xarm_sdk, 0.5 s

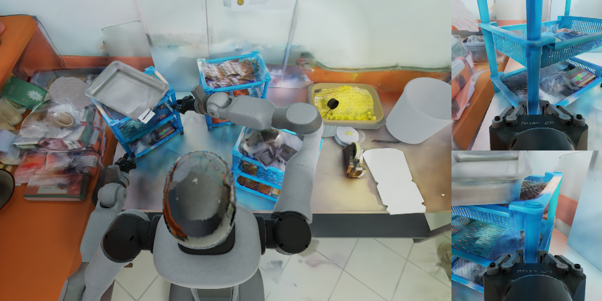R 641 197 229, 45 74 -50, 85 -52 0, 23. L 471 403 80, 91 5 -41, 5 -100 0, 22. Camera -182 -44 1193, 51 0 -86, 0 -100 0
right.set_servo_cartesian([640.9, 197.0, 229.5, 179.7, -60.1, 58.8])
right.set_gripper_position(196)
left.set_servo_cartesian([470.6, 402.6, 80.3, 179.5, -65.7, 3.5])
left.set_gripper_position(186)

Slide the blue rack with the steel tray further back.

right.set_servo_cartesian([646.8, 181.1, 232.6, 180.2, -59.8, 51.4])
right.set_gripper_position(0)
left.set_servo_cartesian([510.5, 408.4, 88.9, 179.8, -66.7, 2.6])
left.set_gripper_position(0)
